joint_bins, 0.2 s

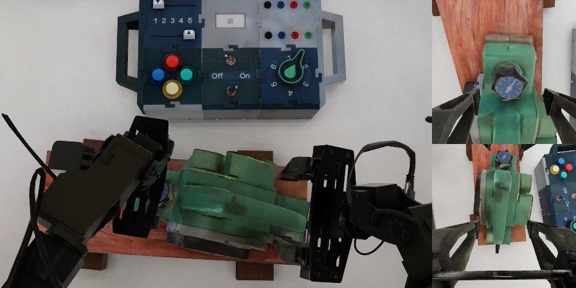R joints 16 -8 23 27 61 104, 327 -101 253, 11 46 -88, 99 -15 5, 70. L joints -30 16 2 1 73 -112, 363 75 191, -3 2 -100, 98 -20 -3, 69. Camera 295 -14 907, 17 -1 -98, -1 -100 0

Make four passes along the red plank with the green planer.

127 129 130 132 126 130 255 128 127 129 128 128 128 255
